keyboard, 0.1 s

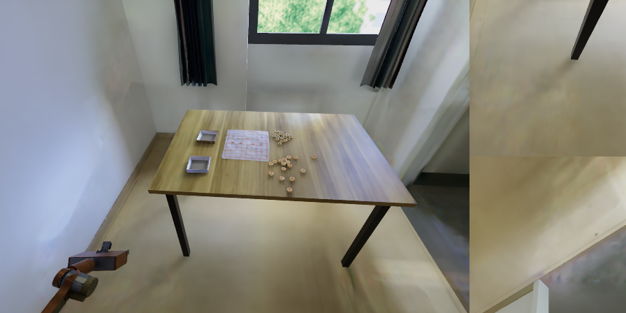R 665 524 284, 0 100 0, 66 0 75, 84. L -473 850 443, -2 76 65, 100 1 3, 84. Base. Head 0 40. Camera 778, 0 63 78, 100 0 0

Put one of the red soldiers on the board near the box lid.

L> x1 B 5 1 0.6
